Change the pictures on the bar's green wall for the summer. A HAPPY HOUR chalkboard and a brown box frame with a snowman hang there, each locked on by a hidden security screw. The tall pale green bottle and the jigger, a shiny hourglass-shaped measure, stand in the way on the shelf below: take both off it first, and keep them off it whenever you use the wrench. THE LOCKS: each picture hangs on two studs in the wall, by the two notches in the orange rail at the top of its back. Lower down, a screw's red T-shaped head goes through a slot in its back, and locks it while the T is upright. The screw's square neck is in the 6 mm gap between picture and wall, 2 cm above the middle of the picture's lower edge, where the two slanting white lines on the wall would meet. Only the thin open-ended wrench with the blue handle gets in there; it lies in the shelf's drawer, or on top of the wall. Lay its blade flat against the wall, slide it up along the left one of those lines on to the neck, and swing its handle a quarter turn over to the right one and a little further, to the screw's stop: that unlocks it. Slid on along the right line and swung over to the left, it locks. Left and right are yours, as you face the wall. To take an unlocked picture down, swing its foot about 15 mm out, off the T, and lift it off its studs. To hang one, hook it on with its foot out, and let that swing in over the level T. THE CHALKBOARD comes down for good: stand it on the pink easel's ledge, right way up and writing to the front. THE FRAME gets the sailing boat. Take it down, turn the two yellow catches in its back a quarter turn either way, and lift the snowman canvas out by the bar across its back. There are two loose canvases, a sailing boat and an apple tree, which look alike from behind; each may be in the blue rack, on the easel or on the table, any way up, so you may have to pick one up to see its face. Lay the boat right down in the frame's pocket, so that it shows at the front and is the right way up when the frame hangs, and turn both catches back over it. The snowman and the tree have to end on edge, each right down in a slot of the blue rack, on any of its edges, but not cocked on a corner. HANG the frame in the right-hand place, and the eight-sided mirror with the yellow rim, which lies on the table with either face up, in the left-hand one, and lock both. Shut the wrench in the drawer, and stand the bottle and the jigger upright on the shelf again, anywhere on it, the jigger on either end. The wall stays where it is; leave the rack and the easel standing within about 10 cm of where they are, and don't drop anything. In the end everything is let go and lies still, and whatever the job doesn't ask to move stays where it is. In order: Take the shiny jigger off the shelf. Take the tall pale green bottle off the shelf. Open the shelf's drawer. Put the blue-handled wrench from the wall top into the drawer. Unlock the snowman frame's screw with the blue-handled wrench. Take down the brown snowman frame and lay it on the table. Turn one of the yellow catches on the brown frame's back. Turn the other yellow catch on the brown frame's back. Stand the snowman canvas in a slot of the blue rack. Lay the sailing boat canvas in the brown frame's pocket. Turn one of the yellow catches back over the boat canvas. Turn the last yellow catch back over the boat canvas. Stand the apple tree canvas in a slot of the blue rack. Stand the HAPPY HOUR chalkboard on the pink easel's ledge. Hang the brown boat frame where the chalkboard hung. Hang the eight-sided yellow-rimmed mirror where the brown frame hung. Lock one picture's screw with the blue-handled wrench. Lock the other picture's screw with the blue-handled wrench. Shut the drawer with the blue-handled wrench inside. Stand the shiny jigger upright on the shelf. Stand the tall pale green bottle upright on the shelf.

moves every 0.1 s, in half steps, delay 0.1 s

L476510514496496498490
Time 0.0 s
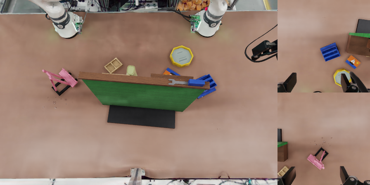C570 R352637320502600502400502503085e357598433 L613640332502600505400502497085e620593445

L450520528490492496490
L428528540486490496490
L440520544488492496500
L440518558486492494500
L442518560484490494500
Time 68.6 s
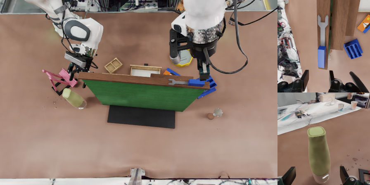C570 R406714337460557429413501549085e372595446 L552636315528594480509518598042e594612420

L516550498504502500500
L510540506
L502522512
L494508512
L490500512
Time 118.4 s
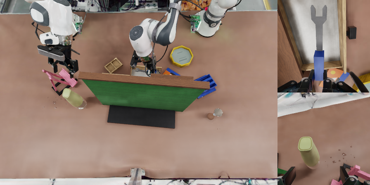C570 R396696343476580445406495533085e363590472 L519737369529595492524501597018e558620465

L500488512
L500490506
L500494502
hold
hold
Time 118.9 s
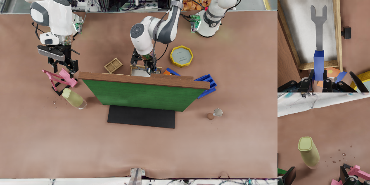C570 R396695343476580445406495533085e363590472 L519735371528596493524500597018e560619466

L500504496
L498504496
L498504496
L498502496
L498502496
L498502496
L498502496
L498502496
L498502496
L498502496
L498502496
L498502496
L498502496
L514496520506524476490
L530488542512548454490
L540480562518566436490
L540474570518576428490
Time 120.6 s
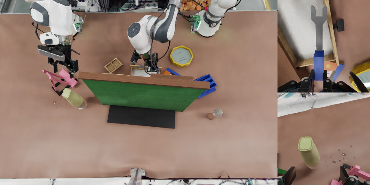C570 R396696343476580445406495533085e363590472 L523734374539592492536493593017e560619467

L538470556514580424490
L538466542512582422490
L534462518506582422490
L530458500502582422490
L524456488500580422490
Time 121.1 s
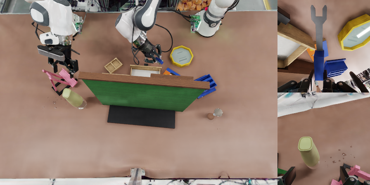C570 R396696343476580445406495533085e363590472 L529727383568563464569460560017e557623479

L524454486498576422490
L514454482496574420490
L506454480496572420490
L498456478493570416490
L492456478491568414490
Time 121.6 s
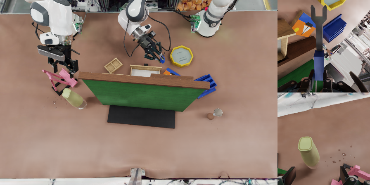C570 R396696343476580445406495533085e363590472 L529719379565530431565431531017e557628491

L486460480489566412490
L482462482487564410490
L478466486485560408490
L476466486483556404490
L476472488481552402490
